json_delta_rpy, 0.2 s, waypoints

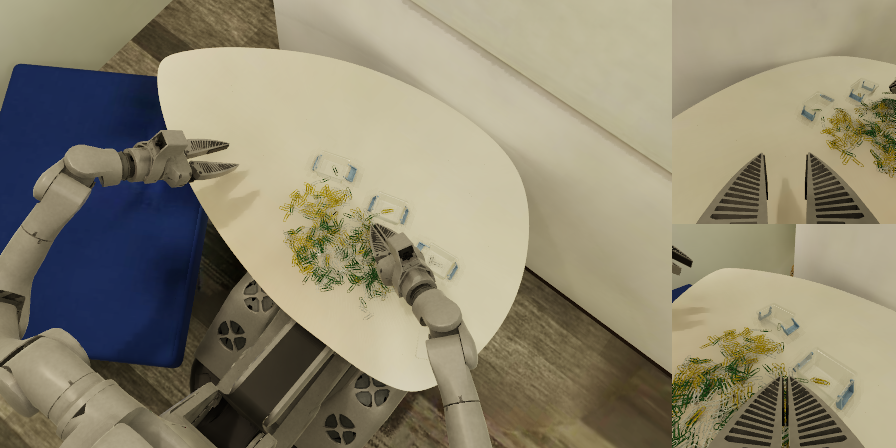R 585 30 73, 35 72 -60, 90 -44 0, 3. L 490 397 126, 72 -33 -61, -42 -91 0, 47. Camera 231 -139 1383, 22 18 -96, 64 -77 0

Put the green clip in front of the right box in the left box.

{"right": {"position": {"x": 12.4, "y": 41.9, "z": 9.5}, "rotation": {"roll": -1.8, "pitch": 0.5, "yaw": -0.5}, "grip": 0.02}}
